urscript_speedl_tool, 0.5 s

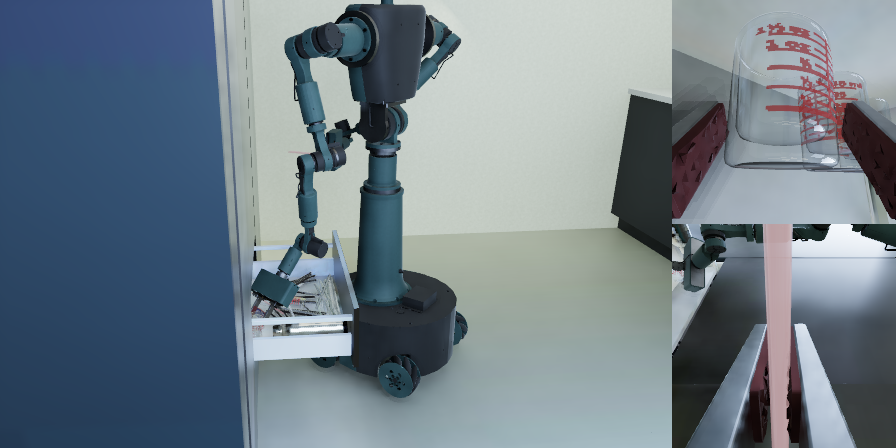R -43 524 2186, -32 0 -95, 1 -100 0, 5. L -245 903 1627, -48 72 -50, 72 1 -69, 52. Base. Camera 943, 0 34 94, 100 0 0

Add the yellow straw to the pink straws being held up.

speedl(in_tool([0.000, 0.000, 0.000, 0.00, 0.00, 0.00]), a=5) # right
rq_move(247) # right
speedl(in_tool([0.007, -0.018, -0.058, 0.04, 0.02, -0.06]), a=5) # left
rq_move(103) # left
set_base([0.000, 0.000, 0.000])
